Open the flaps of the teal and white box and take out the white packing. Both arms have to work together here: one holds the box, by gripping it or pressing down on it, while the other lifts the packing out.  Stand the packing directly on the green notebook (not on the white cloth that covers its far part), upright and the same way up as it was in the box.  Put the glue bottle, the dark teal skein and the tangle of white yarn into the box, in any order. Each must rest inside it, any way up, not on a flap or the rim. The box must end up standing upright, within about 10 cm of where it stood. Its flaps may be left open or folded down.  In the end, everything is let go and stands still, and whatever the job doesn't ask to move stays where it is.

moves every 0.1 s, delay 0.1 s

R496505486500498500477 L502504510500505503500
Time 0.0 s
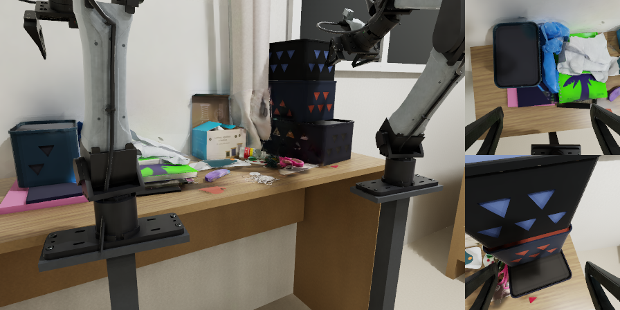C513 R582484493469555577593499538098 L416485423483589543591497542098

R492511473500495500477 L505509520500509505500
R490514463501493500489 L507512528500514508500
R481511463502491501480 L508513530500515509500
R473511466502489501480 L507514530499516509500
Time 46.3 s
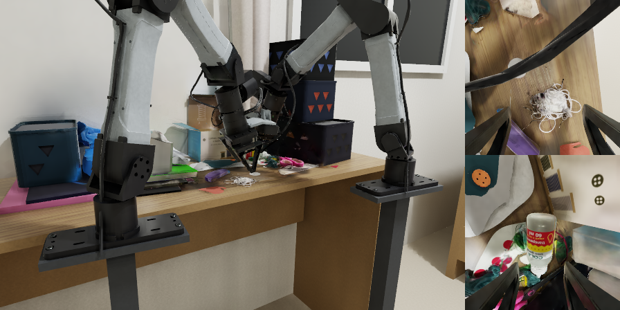C513 R522548496477587545487452587051 L510550443526595516535506406081

hold
hold
R496505503499502499500 L498510498497500502500
R493510505498503498500 L496520496494500504500
R490514508497505498500 L495526494493500505500
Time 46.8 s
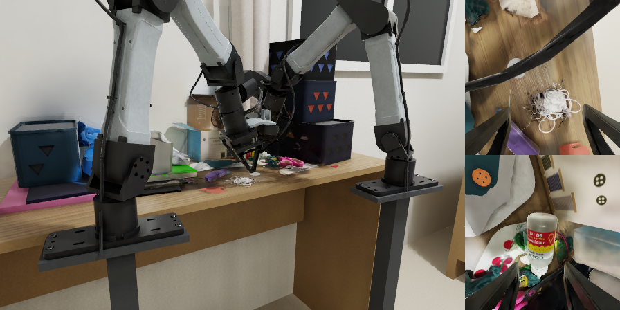C513 R521550496479588543486453587051 L510550443526595516535506406081

R488511511498507499500 L495531493491500505500
R487508513499508500500 L495530492491500505500
R488508512499508499500 L495528492492500505500
R491504509500506500500 L496522494494500504500
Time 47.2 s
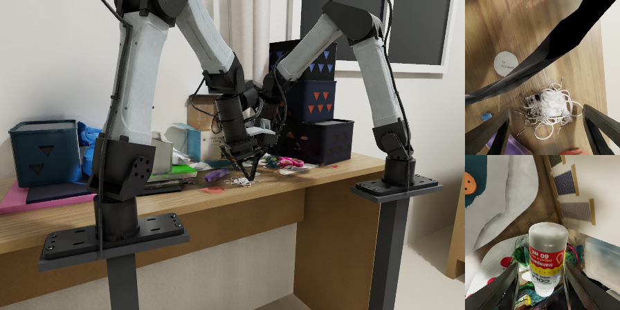C513 R519556498483590541489457589051 L509556441523597510535501406081

R494499507501505501500 L497516495495500503500
R497500504500503500500 L498513496496500503500
R497500504 L498512496496500503500
R497500504500502500472 L498512496496500503500
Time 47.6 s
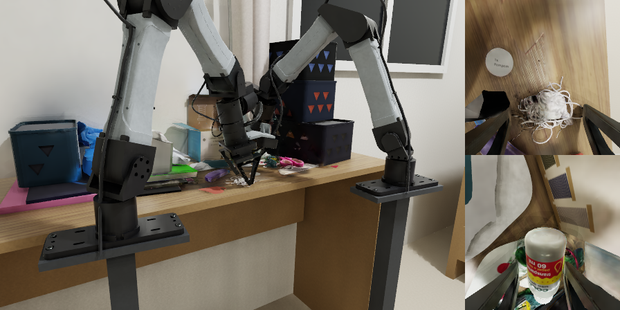C513 R518556499484589542491456589051 L509557441522597509535501406081

R497500504500502500472 L498511497497500502500
R498499503500502500486 L498508497498500502500
R499500501500501500489 L499506498
R500500501500501500489 L499506498
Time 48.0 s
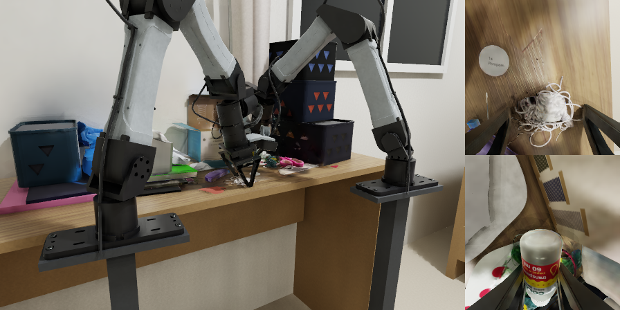C513 R517556500485589542492456590035 L509559441521597507535499406081

R500500500500501500489 L499505498
L499505499
L499505499
R506491494501499501490 L499505499
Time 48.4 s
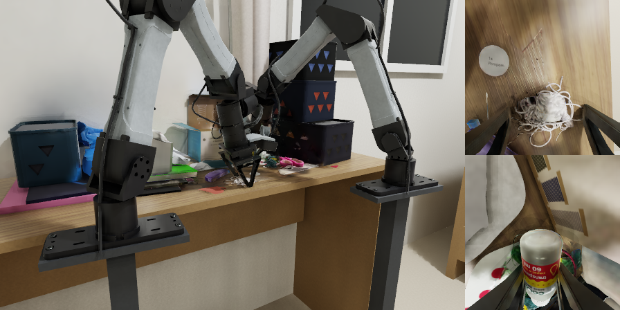C513 R517556500485589542493456590035 L509559441521597507535499406081

R512482488502499502490 L499505499
R509468487504498505490 L499505499499500501461
R502454490507498509490 L499505499499500501461
R495451496508498511490 L497504501500500502482
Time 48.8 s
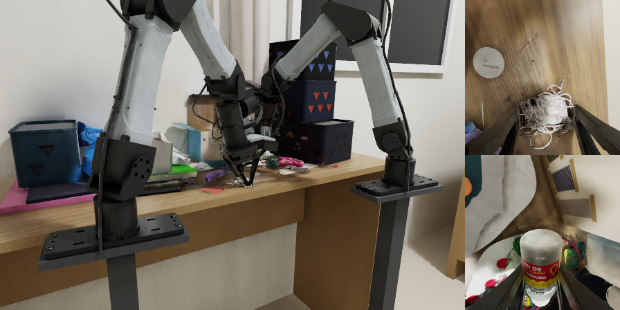C513 R519552497483588543493455589035 L510559440523597505534497406059

R488452497506496508490 L497504501500500503484
R483457497503494505490 L496504501500500503484
R479461499502493504490 L496504502501500503484
R468458501501490504490 L497498503502500502490
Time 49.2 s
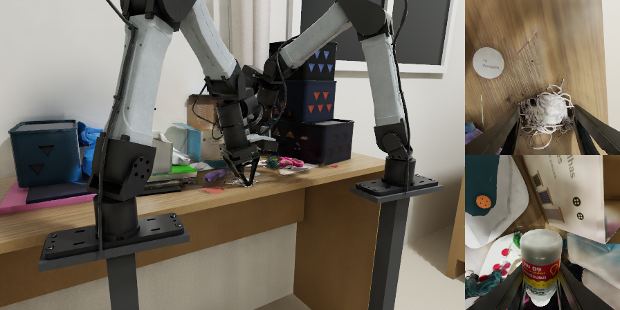C513 R515541496479587545492452587035 L510559440523597505534497406059

R464462498498487500490 L498493505504500501490
R459468497496485498490 L499488506505500500490
R455470491494481497490 L501471510510499498490
R453468486492479496490 L503454513514499495490
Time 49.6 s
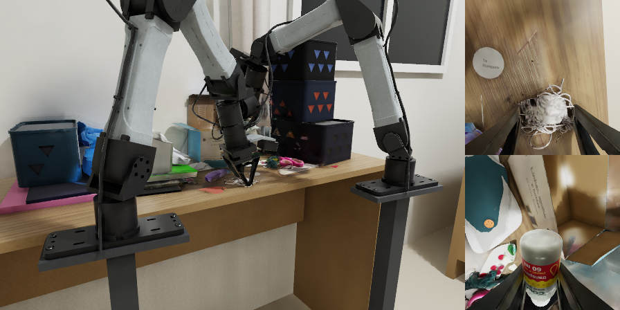C513 R505531495480590538479458588035 L509559440523597506534498406059

R456469484492478498490 L504440514518499493490
R460472486493479500490 L505435513519500491490
R470479488494482500490 L503444510516499493490
R472490505497486504490 L501463506511500495490
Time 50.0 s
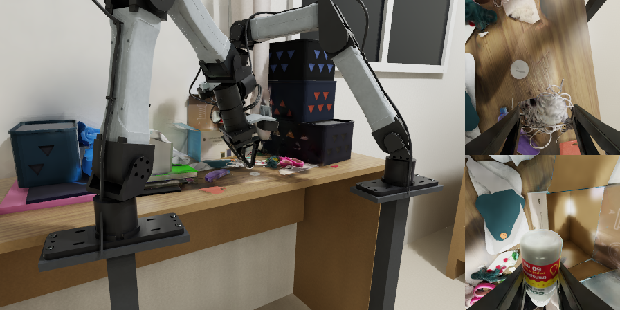C513 R494523491480594526460468586035 L511544443530593520535509407059

R474498517498489507490 L500477504507500498490
R479503523499491508490 L500483503505500499490
R487501518499494506490 L500484503505499499490
R492498519499495506490 L500484503505499499490
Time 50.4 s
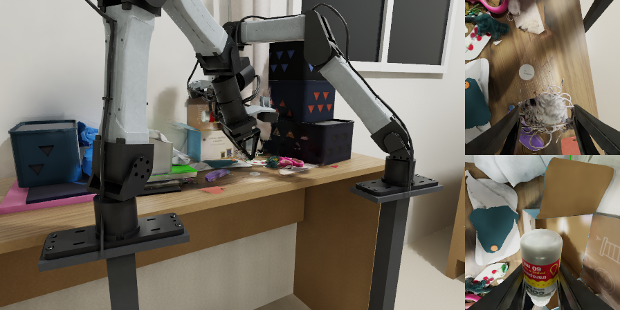C513 R486526495475594523455467583035 L511542444531593521535510407059

R491495518500495507490 L500484503505499498490
R492496518500495507490 L500485503505499498490
R493497517500496506490 L500489502503500499490
R494497515500496505490 L500496501
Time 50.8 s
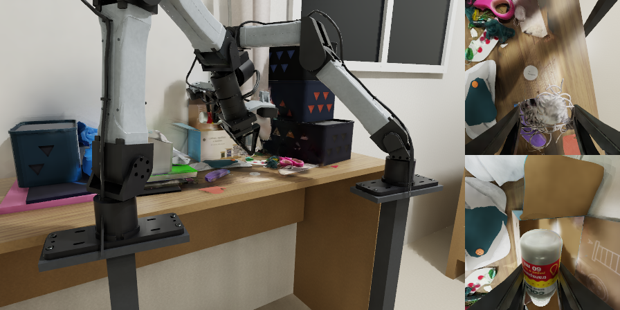C513 R484527500471593523454465582035 L511538444532591525535513407059

R494496513500497505490
R495495512500497505490
R495495512500497505490
R495495512500497505490
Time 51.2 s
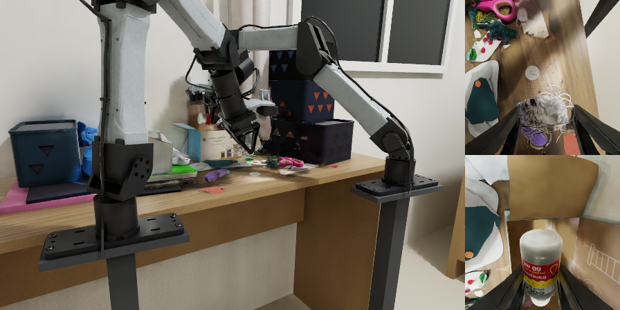C513 R483528503469592523453464581035 L511538444532591526535514407059

R497495511500497505490
R498495508500498504490
R499494506500498504490
R499494505499498504490
